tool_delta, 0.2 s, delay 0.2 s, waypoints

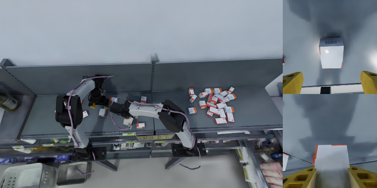R -59 887 433, 16 83 53, -95 -3 32, 31. L -290 879 454, 0 98 -19, 100 -1 -5, 70. Camera 953, -1 84 54, 100 1 0

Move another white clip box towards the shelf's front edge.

R499495503503500499469 L500500500500500500499
